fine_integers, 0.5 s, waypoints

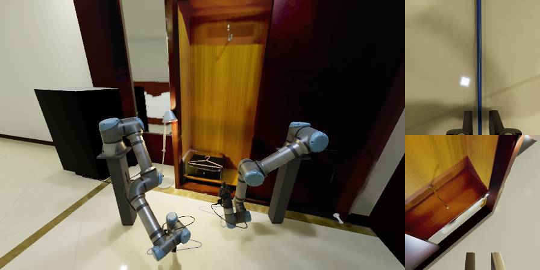R -19 -146 413, 43 20 88, -41 91 0, 17. L -242 216 17, 0 0 -100, 99 12 0, 18. Camera -946 57 1168, 93 -3 -35, -3 -100 2
-1892,-14602,41284,-1049,4891,4134,1657,-24224,21552,1744,20873,23456,-54,1755

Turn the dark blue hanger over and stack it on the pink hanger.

-1903,-14595,41291,-1034,4890,4141,1709,-24249,21461,1240,20873,23452,-111,1137
